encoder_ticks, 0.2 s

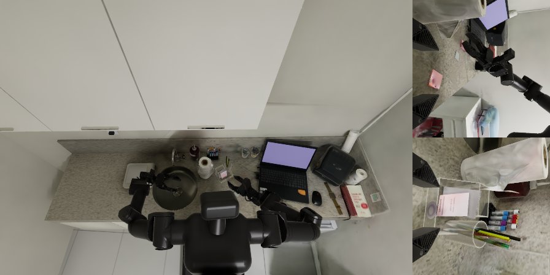R joints -9 -64 56 -112 -46 -2 -9, 400 -145 75, 68 54 -50, 61 -79 -2, 59. L joints -19 46 -29 -61 44 -29 -101, 334 230 160, -20 -96 -17, -98 21 0, 64. Camera -112 36 1460, 54 0 -84, -1 -100 -1
1946,1319,2687,778,1521,2021,1942,59,1835,2576,1715,1358,2548,1715,902,64

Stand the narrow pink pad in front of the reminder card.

1799,1256,2656,692,1428,2364,2043,52,1835,2576,1715,1358,2548,1715,902,65
